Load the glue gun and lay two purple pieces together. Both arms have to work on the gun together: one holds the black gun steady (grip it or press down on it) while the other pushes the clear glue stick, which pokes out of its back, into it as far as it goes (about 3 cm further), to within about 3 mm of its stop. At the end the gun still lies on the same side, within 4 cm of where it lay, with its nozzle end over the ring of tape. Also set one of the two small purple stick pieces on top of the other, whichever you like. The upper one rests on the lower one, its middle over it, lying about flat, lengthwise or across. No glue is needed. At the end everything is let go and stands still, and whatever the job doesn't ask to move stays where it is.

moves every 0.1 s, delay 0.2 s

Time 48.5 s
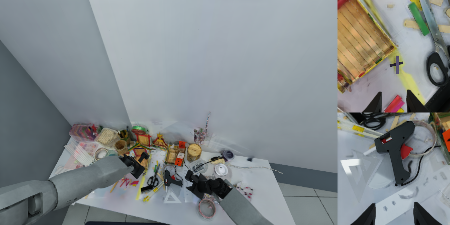C548 R521721315444577531548500588039e600648206 L451734339516597520576501435025e391613261 E500547

hold
hold
hold
hold
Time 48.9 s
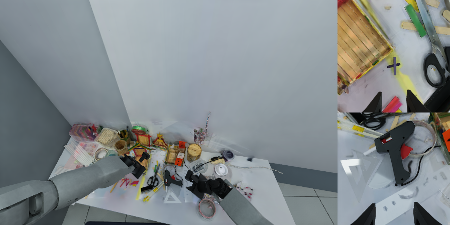C548 R521721315444577531548500588039e600648206 L452734339516597520576500435025e391613261 E500547

hold
hold
hold
hold
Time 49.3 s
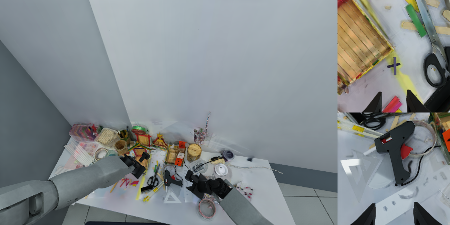C548 R521721315444577531548500588039e600648206 L452734339516597520576500435025e391613261 E500547

hold
hold
hold
hold
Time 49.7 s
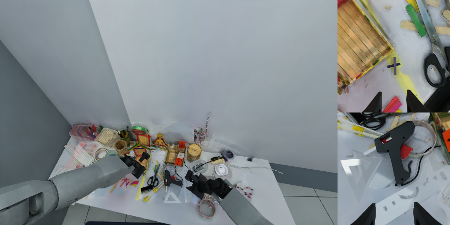C548 R521721315444577531548500588039e600648206 L452734339516597520576500435025e391613261 E500547

done
